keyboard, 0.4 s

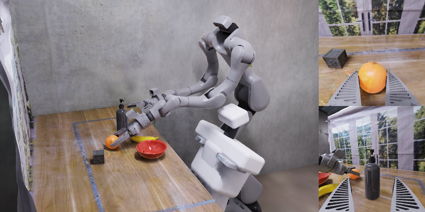R -154 721 1918, -69 2 -72, -72 0 69, 118. L -260 799 1612, -83 51 -21, -24 0 97, 76. Camera 838, 0 34 94, 100 0 0

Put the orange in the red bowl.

L> d1 r10 s2 x41
